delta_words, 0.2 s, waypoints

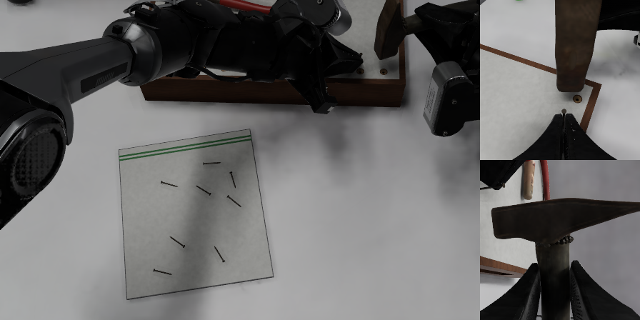R 155 590 453, -58 20 79, 2 -96 26, 21. L 70 631 438, 75 61 24, 29 1 -96, 0. Camera 707, -8 89 45, 100 9 0

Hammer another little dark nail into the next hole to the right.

R right 0 close 21 L down 6 near 4 tipaway 0 close 1
